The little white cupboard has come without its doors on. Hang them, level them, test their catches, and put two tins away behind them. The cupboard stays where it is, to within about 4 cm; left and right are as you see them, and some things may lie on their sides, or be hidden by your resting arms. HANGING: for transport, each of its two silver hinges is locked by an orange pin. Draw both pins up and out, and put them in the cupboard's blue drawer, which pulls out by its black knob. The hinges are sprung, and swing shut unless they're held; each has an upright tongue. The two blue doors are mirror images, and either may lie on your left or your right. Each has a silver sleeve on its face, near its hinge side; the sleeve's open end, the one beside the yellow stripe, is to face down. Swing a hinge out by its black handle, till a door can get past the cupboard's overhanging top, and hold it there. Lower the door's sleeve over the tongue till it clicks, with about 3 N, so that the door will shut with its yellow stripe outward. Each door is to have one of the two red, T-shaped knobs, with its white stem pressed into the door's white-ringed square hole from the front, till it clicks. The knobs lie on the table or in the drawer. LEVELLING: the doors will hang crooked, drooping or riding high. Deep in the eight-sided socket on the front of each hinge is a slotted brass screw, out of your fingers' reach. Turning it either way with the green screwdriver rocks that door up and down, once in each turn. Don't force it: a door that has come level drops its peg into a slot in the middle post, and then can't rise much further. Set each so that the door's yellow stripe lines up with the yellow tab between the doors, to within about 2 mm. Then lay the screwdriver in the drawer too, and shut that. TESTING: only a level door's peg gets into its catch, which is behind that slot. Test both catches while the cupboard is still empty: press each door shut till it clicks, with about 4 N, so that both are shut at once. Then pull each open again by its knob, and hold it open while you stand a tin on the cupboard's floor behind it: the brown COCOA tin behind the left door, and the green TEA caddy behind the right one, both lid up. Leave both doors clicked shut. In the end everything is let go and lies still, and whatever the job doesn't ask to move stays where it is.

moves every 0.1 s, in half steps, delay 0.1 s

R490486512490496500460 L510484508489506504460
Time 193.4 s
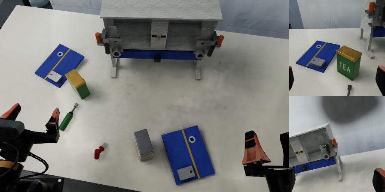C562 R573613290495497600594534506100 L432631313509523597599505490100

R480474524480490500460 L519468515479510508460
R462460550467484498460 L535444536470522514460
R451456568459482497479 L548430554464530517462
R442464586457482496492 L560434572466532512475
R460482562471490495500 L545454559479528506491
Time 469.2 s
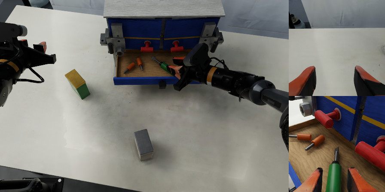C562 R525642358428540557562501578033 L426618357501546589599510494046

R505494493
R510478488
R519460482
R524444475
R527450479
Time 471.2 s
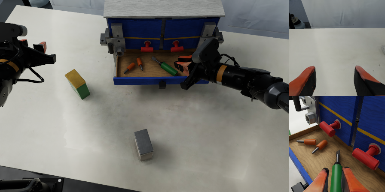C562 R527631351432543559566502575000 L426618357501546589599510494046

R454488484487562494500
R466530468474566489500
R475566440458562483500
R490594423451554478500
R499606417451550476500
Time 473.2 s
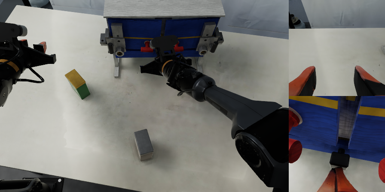C562 R518650367484568572598502520000 L426618357501546589599510494046

R501492471
R495468450504500497500
R487440437508500499500
R471408454520500500500
R465388478529500503500
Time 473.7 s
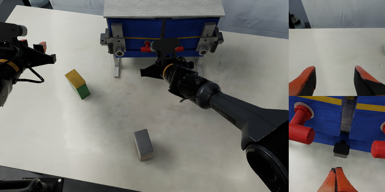C562 R516641359484565574598502520000 L426618357501546589599510494046

R470396528529502503500
R475410565527502503500
R487440574518502501500
R498476565509502496500
R505502550501502494500
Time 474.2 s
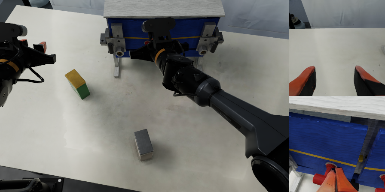C562 R510623368480550585598503521000 L426618357501546589599510494046

R506510542499502494500
R503510530499502494500
R504508522
R505508515
R506508509
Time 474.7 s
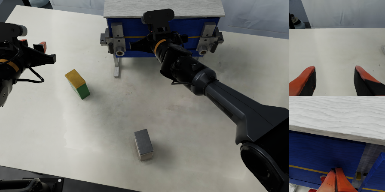C562 R510623373481550584598502521000 L426618357501546589599510494046

R506510489
R505512471
R541512468
R572502473
R572496495
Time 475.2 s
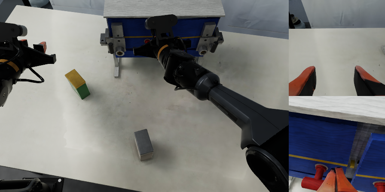C562 R516626369482552584598501520000 L426618357501546589599510494046

R568494518
R538494530
R514496532
R499496527
R496500523
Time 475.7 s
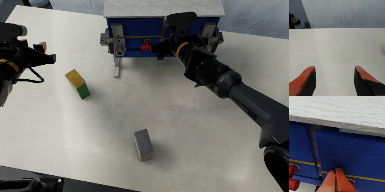C562 R525624373483551584598502519000 L426618357501546589599510494046

R497500517
R498502511
R498506488
R499506472
R505504448491506497540
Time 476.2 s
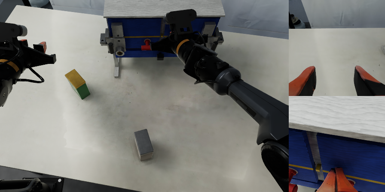C562 R526625373483551584598501519000 L426618357501546589599510494046

R510494433487510496540
R519488425479518494540
R529488424472524493528
R527496438474520492515
R520498454481514493505
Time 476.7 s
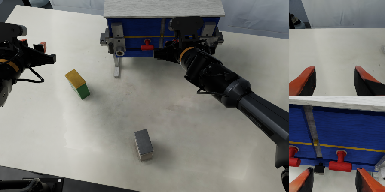C562 R530623359494562578600502506059 L426618357501546589599510494046

R508498476489506494500
R500496488495502495500
R495494495
R493494497
R495492497
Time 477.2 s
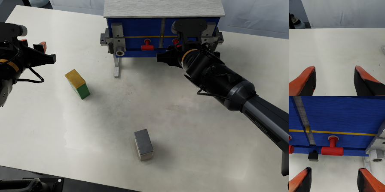C562 R532623356498566575600500503059 L426618357501546589599510494046

R493492497
R496494499
hold
hold
hold
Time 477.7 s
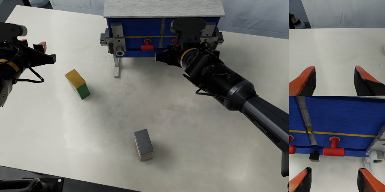C562 R531622356498566575600499504059 L426618357501546589599510494046

hold
R474504482497494505510
R449508465494486509510
R420512437490478514505
R400518421489472516500
R389524413487468521500
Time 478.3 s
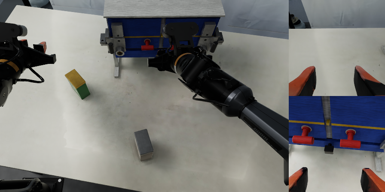C562 R520623348487569572599506513069 L426618357501546589599510494046

R387526413488466523500
R387526413488466523500
R389526413488466525500
R390522410491466526500
R390520408491468528500
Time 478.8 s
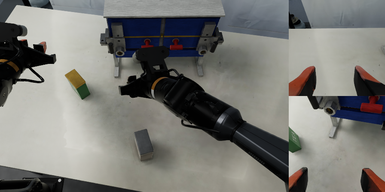C562 R497628329460571559591523534069 L426618357501546589599510494046

R393518406493472528500
R397516405493474530500
R401516402494478532500
R404516399494480534500
R412518396494484534500
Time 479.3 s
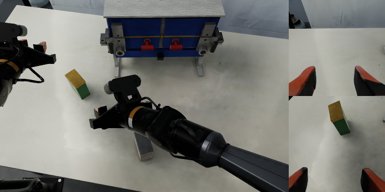C562 R475631308436563545576543549069 L426618357501546589599510494046

R420520393494486532500
R431524389494490532500
R438526383492492532500
R468538392497506529500
R496548401504518524500
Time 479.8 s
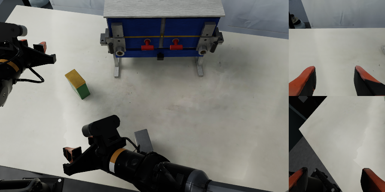C562 R460633282420548535559560553069 L426618357501546589599510494046

R547564436519536503500
R588574470528546487500
R621576496535550469500
R500500500500500500500
R500500500500500500500
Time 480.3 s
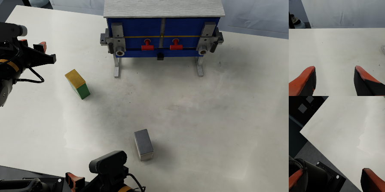C562 R464640274423546545564561547069 L426618357501546589599510494046

R488490488507496503500
R489488498509500503500
R495492505
R499498508
R501500508
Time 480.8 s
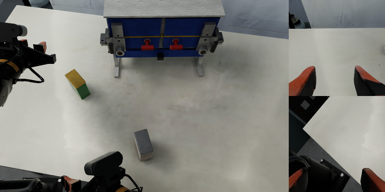C562 R462638272422545543562560550069 L426618357501546589599510494046

R501500508
R487484531505504503500 L483480497509498506524
R473466554505504507500 L464460494518496511524
R462448584507504507500 L443436488530492521512
R460440603507502507500 L431426480536492528500
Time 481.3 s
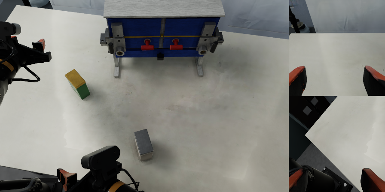C562 R458632279421539547560562550069 L420612357496538592599513499069

R458446615510498498500 L431420468539490534500
R459454619513494494500 L436416461539490538500
R453484622516488477500 L451420454537492538500
R449508623518484464500 L463426452535494536500
R450550619519476450500 L482444457526500532500
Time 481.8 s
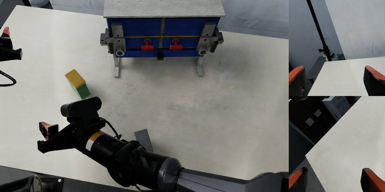C562 R447621305420538547561554559069 L406593349483508598593535513069

R455580612518474440500 L495458462519502529500
R486596614516484434500 L503476473511502518500
R518600619516496434500 L505488481506502513500
R544584618516508442500 L503500491503502506500
R555568614515516450500 L504508497
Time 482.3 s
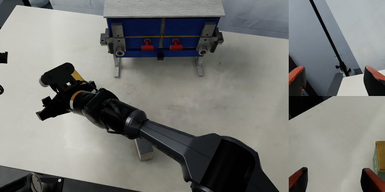C562 R442636328435561545567519571069 L405586344483494598586547518069

R553548592512518463500 L504512499
R548534575509516472500 L504512499
R538524552507512482500 L502512500
R529518537504510487500 L502512500
R521514525501508492500 L502510500
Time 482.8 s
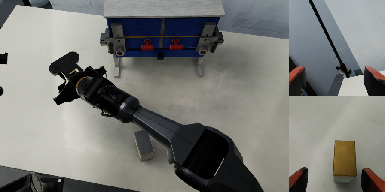C562 R449642341450568554574501567069 L405586344484494598587547517069

R515510516499506496500 L502506500
R512510512499506496500
R512508510
R512510510
R512510508
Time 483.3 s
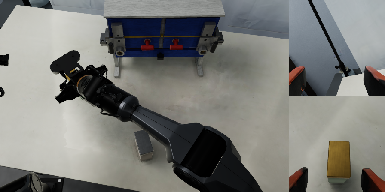C562 R450642342452568555575499566069 L406587343484495599587547517069

R509508506
R507506507
R505504505
hold
hold
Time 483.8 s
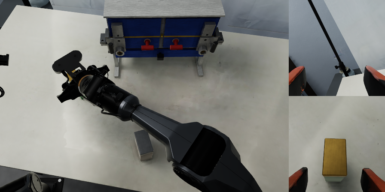C562 R451644343454569556576499565069 L406587343484495599587547517069

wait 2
R493522505498498500500
R486546513
R481562518496498501500
R477564520496496501500
R477550518
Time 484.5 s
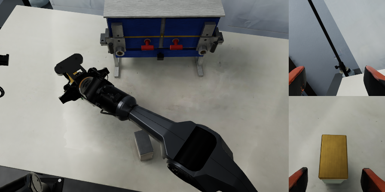C562 R450653346455571554576499565069 L406587343484495599587547517069

R479534516
R484518511
R487508506
R492500501
R494498499
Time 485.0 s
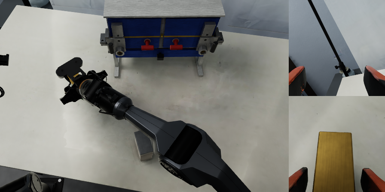C562 R447658348454571554576500565069 L406587343484495599587547517069

R496498499500498502460
R496498499500498502460
R496498499500498502470
R496498499500498502486
R496498499500498502486
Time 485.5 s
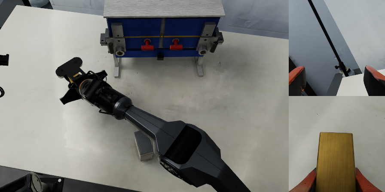C562 R447658348454571553575500566039 L406587343484495599587547517069

R496498499500500502486
R498474498
R498448498
R500426498
R500408500
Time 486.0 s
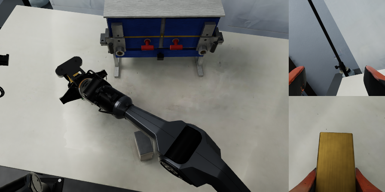C562 R447656348454572552576500566039 L406587343484495599587547517069

R500424500
R500440502
R500458502
R500464502
R498466502
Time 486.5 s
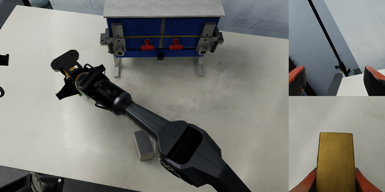C562 R447651348454572552575500566039 L406587343484495599587547517069

R498466502
R498468502
R498474502
R500484502
R500496502
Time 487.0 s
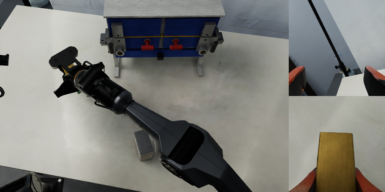C562 R447646348453570553575501566039 L406587343484495599587547517069

hold
R500504502
R500506500
R502506500
R502508500
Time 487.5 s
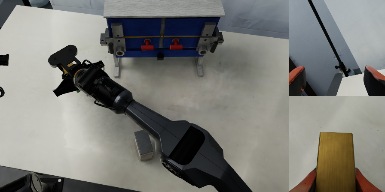C562 R447646348453570553575501566039 L406587343484495599587547517069

R500508500
R500506500
R500504500
hold
R513478504508494499490
R526450508516488497490
R544410508530480495490 L529502505499510508500
R554376508540476497490 L559502510499520514500
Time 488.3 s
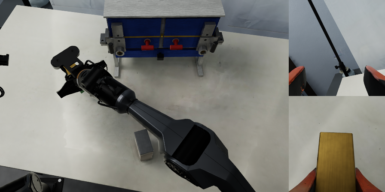C562 R451643348453570554572495570039 L406587344484495599587547516069

R565362498546474498490 L597504511500534524500
R571366489548474495490 L623504508501544530500
R579382474548474493490 L636506500502550532500
R583394467547474491490 L641508493504552534500
R587406456549474491490 L641512481504552532500
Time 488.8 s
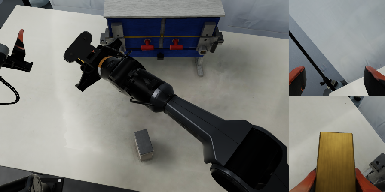C562 R467618345445555563557469576039 L429588345515495599577563492069

R590412447549476491490 L639516473505552530500
R592426436549478491490 L633520462505550530500
R593434430549478491490 L630522454507550527500
R594446424549480491490 L626524445509552527500
R593456420547482491490 L623526437509552527500
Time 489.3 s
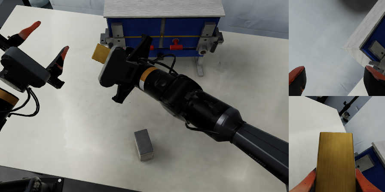C562 R488605332438538569540440569039 L457592337550497586557577470069

R595468420549482491490 L617528426509552525500
R595476420553484490490 L610530421509552525500
R589490419557478488490 L602532412511552525500
R585502418560470485490 L597534405510554523500
R556522415544462486490 L587536397510554523500
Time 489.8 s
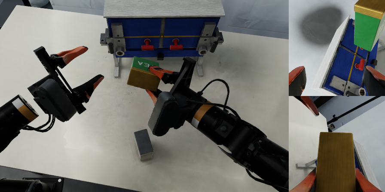C562 R510602316432519570524415546039 L479598321579504561528586458069

R528540408526456487490 L580538392510554521500
R508542421508462490490 L568538394509550519500
R503536436499470494490 L557536398509548517500
R500524457496482499490 L540528420508538513500
R499516472494488501490 L529522434506530511500
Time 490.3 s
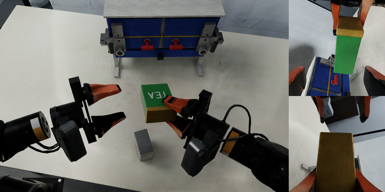C562 R514610301418519554504408538039 L493605300594512531502591458069

R499508486494496503490 L518516456503520508500
R499502496495498505490 L511512470503514506500
R500498500495500505490 L507508482500508502500
R500498500495502505490 L504504491
R500500502495502505490 L503504495
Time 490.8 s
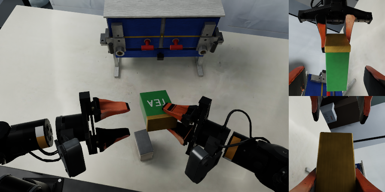C562 R514610299416519551503408539039 L495607294597514522495592460069

R500498502495502505490
R500498502495502505490
hold
hold
hold
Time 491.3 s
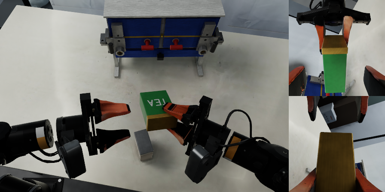C562 R514610299416518552505409540039 L495607294597515521495592461069

hold
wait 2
L519502505502498498500
L538504507503496495500
L533506512504494497500
L528510521500492498500
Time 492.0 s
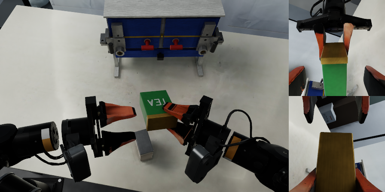C562 R514610299416518552505409541039 L500606292597511520497593463069

L528510519500494498500
L529510515
L525508514
L521508513
L519504513
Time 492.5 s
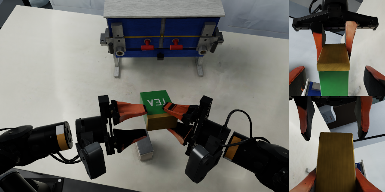C562 R514610299416518552505409541039 L505608294597511522498593463069

L519500513
L519498513
L521496513
L514494510
L510492508
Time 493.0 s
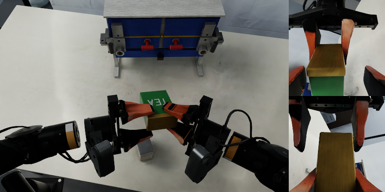C562 R514610299416518552505409541039 L508610295597512522497592462069

L505494507
L503494508502498500460
L503494508502498500460
L503494508500498500469
R498496502 L503502504500500502485
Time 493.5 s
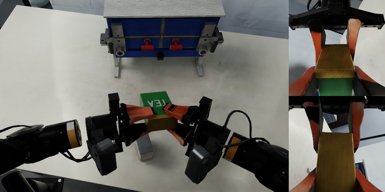C562 R515611299416519551505409541039 L509609296597511523499593462040

R498496502 L503502504500500502485
R498496502 L502502502500500500485
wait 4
R500498500502500500532
R500498500500500500532
R500500500500500500522
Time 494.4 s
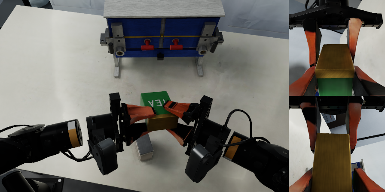C562 R515609300416517552506409540066 L509611297596513523497593462040

R502508498 L498490498
R501510496 L499490496
R501510496 L499490496
R502510498 L499490496
R502510498 L499490496
R502508498 L500492498
R502508498 L498494498
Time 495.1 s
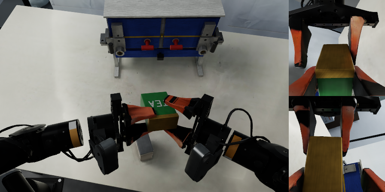C562 R515609300416517552506409540069 L509610296597512523497593462040

R500506498 L498496500
R518500489
R536494477
R561480477500504500500
R572466481501506504500
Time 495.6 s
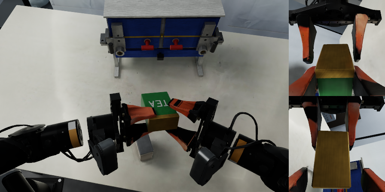C562 R520609297417518553505408540069 L509610296597511523498593462040

R564450525500518510500 L503486516486494488490
R548436564499526514500 L508470531471486477490
R545424600499536518500 L508458555454476460490
R548420619498544523500 L506452578442468450490
R552428629492548526500 L495458594439460444490
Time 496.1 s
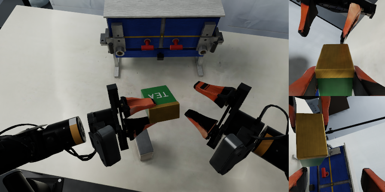C562 R530596308426510567520409536069 L510605303594501533519581444040

R552432629491550526500 L484466604439456444490
R554438628485550529500 L471484611441450446490
R557448632479552532500 L460500613442446448490
R555456632473554540500 L444524608445442453490
R553468635467556545500 L433542602445438455490
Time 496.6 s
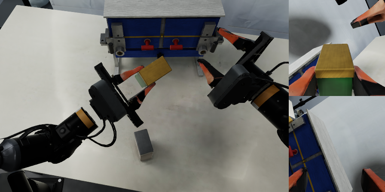C562 R540585335452507587548419534069 L503604325573491568565538434040

R539496627454554549500 L428556584451440464490
R528518619447552552500 L427562568458442469490
R510540600441552555500 L441554545470454479490
R497554586441552555500 L454544529477466486490
R477580563436548552500 L474526515486478492490
